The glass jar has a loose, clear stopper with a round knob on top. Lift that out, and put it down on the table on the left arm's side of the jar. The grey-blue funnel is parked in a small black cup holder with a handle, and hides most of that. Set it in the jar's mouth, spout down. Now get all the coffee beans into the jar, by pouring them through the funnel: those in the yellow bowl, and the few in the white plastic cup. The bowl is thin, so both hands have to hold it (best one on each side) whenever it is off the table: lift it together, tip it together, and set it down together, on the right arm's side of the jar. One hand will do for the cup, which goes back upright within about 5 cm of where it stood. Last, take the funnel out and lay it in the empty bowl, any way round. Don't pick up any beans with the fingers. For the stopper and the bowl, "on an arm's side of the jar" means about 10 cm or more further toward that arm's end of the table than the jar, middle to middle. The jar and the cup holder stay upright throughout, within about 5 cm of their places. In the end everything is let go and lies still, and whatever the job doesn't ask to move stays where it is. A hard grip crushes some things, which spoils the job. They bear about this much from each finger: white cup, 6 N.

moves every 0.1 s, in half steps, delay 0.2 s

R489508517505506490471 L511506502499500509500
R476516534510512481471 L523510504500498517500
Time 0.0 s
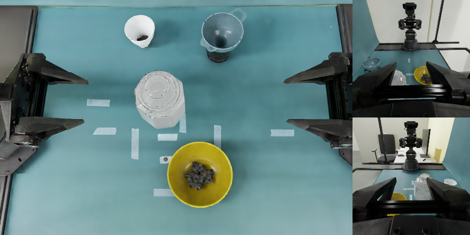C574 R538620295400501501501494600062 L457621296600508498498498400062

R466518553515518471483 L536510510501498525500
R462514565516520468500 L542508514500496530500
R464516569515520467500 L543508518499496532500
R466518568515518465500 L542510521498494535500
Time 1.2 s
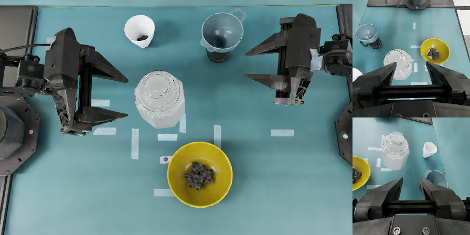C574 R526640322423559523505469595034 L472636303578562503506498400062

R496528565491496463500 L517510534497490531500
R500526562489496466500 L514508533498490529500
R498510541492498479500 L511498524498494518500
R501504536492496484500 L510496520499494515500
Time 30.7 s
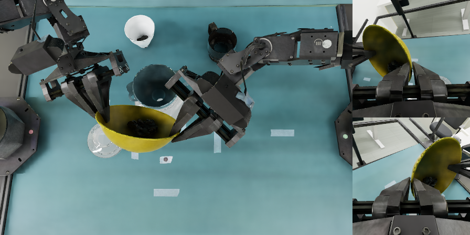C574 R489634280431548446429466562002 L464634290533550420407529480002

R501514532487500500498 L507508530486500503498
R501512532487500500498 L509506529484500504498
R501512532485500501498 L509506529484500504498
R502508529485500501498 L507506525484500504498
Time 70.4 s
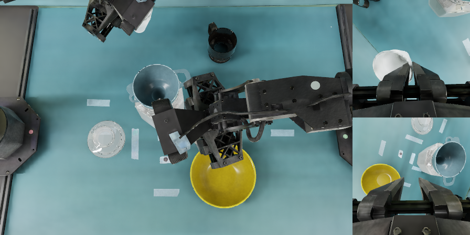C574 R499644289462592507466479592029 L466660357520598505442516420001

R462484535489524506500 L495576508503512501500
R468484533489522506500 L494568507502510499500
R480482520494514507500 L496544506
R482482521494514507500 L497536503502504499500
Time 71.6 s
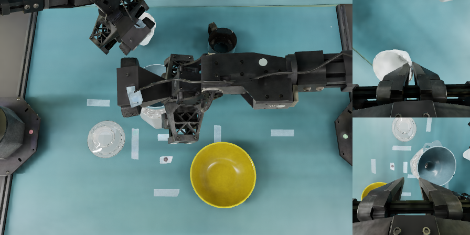C574 R487648300464593506492491599029 L465680359522597505432519429001

R492474514498508507500 L494516500
R496474508498504507500 L496510500
R498474505500502506500 L496510501
R498472505500502506500 L498508501
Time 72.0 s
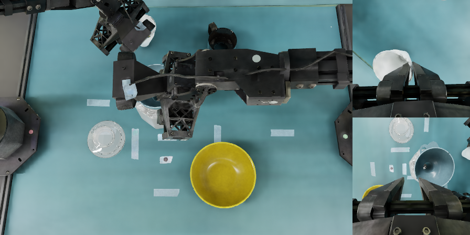C574 R485648301464593505496493600029 L465682359522597505431519430001

R498474507500502506500 L496510501
R500476506500502506500 L496506501
R500480506 L497504499
R501480502
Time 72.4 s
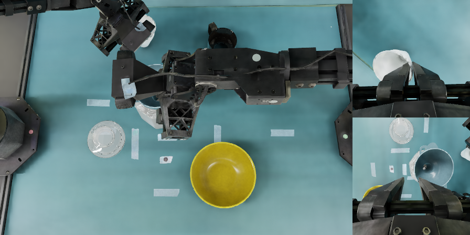C574 R485648301464593505497493600029 L464682359521598505431519430001

R500484500
R500490500
hold
hold
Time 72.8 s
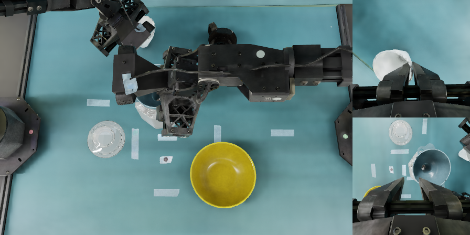C574 R485646302462593506497493600029 L464683359521598506431519430001

hold
hold
R496508501 L500496500500502500524
R495518504 L500494500500502500524
R493528505 L499490498500502500515
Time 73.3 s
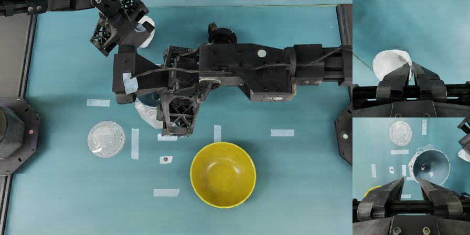C574 R485645302462592506497493600029 L464683359521598506431519430006

R496538508 L500488500
R498546507500500494500 L499486503
R498554505499500492500 L499482503
R497558503499500492500 L494452502
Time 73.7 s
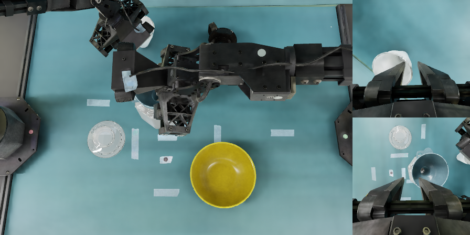C574 R483645303458591506498493600029 L464683359520598505430518430025

R496560501499498492500 L487424500
R499552503499498492500 L491426503
R501550502499500492500 L489420504504498494500
R500548500499500492500 L487416499504498494500
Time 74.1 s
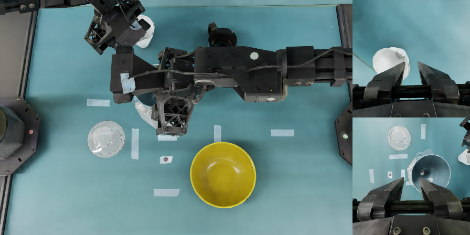C574 R481649303458591506498493600029 L461678358519598503430516431025

R500550500501498491500 L484412497505498496500
R502544499501498491500 L491434499
R504544500499498492500 L494442500
R504544499499498492500 L492448501
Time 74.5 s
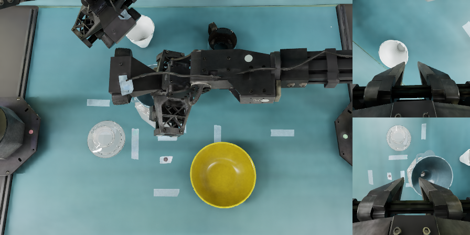C574 R480651304458591506498493600029 L458667357519598504430517431025

R504540500499500492500 L494446500502498495500
R504540500501500491500 L494452500502498495500
R504540500501498491500 L496458501
R504540500499498492500 L498462501
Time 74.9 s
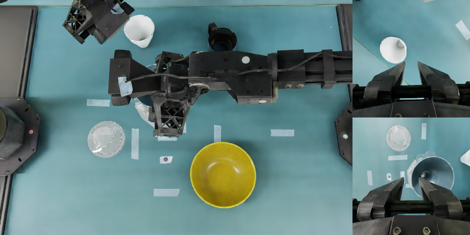C574 R480653304458591506498493600029 L456661356519598504430516431025

R504536499499498492500 L498466501
R504536500499500492500 L499464503502498495500
R504536500499500492500 L499464503504498494500
R506534498499498492500 L501468502
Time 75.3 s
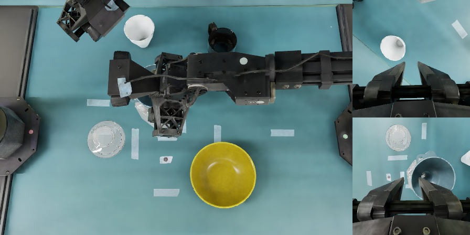C574 R479654304459591506498493600029 L455658355519598504430516431025

R506532500499498492500 L503474503
R504530500500500494500 L504480505
R506530500500500494500 L504482505
R506530500500498494500 L504484505
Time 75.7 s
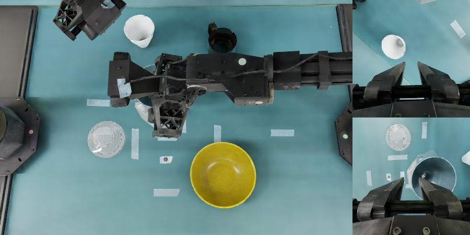C574 R479654304459591506498493600029 L454656354520598504430517431025

R506526500500498494500 L504482505
R504516500 L504482505
R503510501 L504486505
R503504501 L503490503
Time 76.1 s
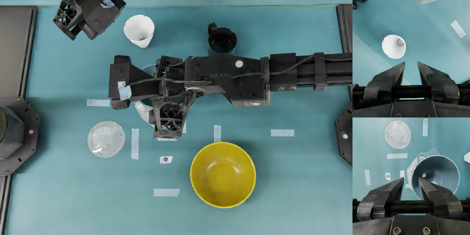C574 R480657304461592506498493600029 L454655354520598505430518431025

L501496502
hold
hold
hold
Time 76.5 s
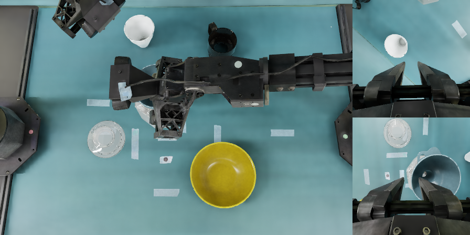C574 R480658304462592506498493600029 L455653355521597506431519430025

hold
hold
R499500498500500500470
R500498500500500500470
R500498500500500500483
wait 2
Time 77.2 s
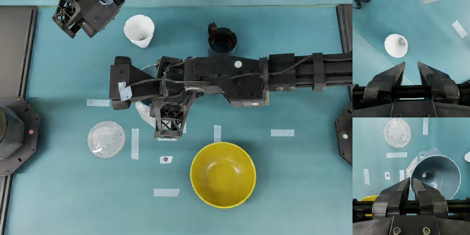C574 R480658304462592506498493600002 L455653355522597506431519430025

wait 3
R499476498
R500452500
R497416499
R494388496
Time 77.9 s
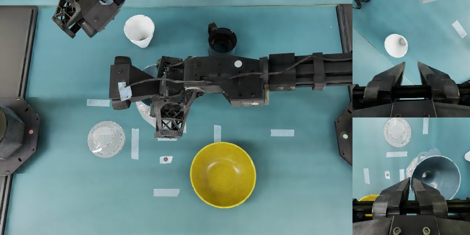C574 R481658304463593506498493600002 L455653355522597506431519430025

R503374490491500505498
R513368482483500506498
R510402488488500507498
R506434498495500508498
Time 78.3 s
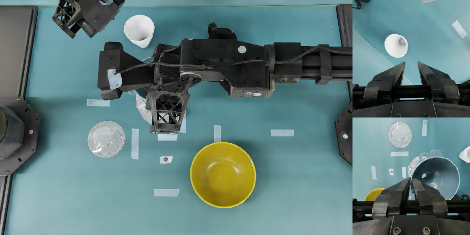C574 R481644303466594502498497600002 L455653355522597506431519430025

R500462500499500509498
R501468502501500508498
R499468503501500508498
R499470503501500508498
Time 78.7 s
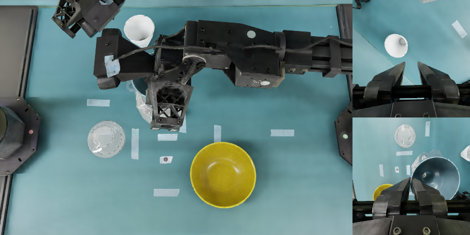C574 R482638301466594499498501600002 L455653355522597506431519430025

R499476503500500506498
R499482503
R500492500
hold
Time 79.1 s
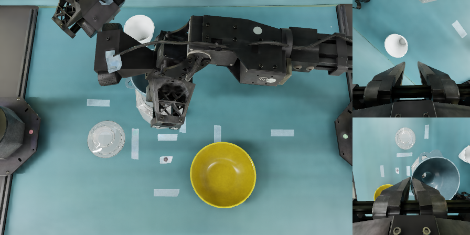C574 R482634302463593499498500600002 L455653355522597506431519430025

hold
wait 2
R515494484489498500498
R529484470479498501498
R549480454468500499498
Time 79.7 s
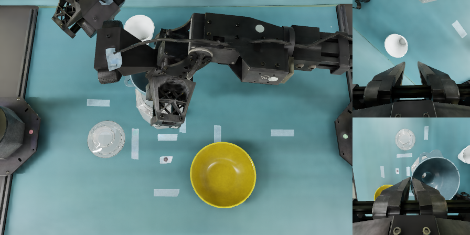C574 R482634302462593499498500600002 L455653355522597506431519430025

R560486448463500497498
R547496459471500496498
R548500457470500494498
R553502448466500495498
